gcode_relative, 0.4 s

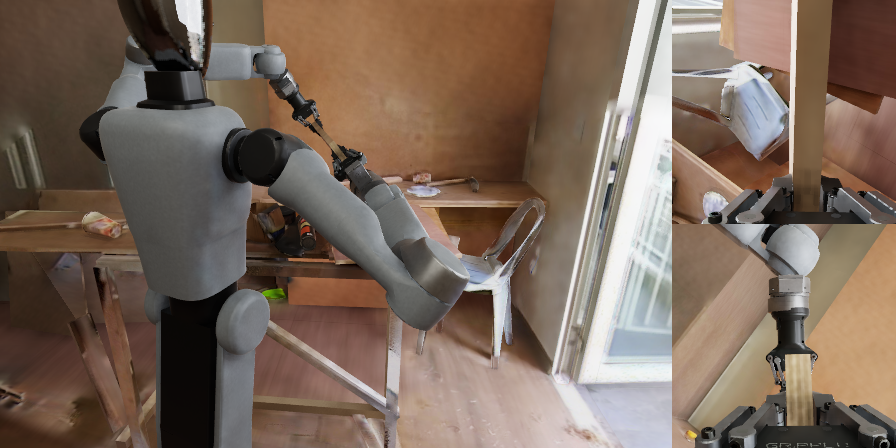R 421 -121 326, 62 73 27, 50 -64 58, 17. L 700 81 313, 53 -32 -79, -49 64 -59, 17. Camera -651 -678 572, 83 43 -36, 46 -89 -1

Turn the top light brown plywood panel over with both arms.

T1 G91 G1 X-42.2 Y-49.1 Z30.3 A10.6 B7.1 C3.9 S0.0
T2 G91 G1 X-56.0 Y-29.9 Z36.8 A11.1 B7.0 C4.1 S0.0
